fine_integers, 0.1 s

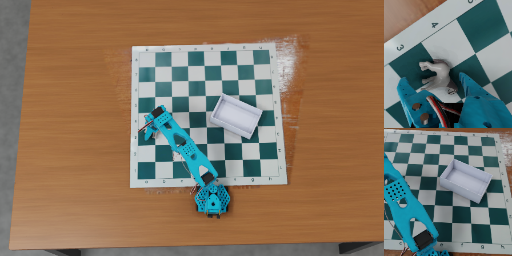R 224 192 25, 14 9 -99, 87 -49 8, 66. Camera -345 58 1629, 33 1 -94, 2 -100 0
22424,19151,2507,-26959,-15824,-2629,6645

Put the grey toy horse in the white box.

22009,19431,2178,-26951,-15900,-2447,4620
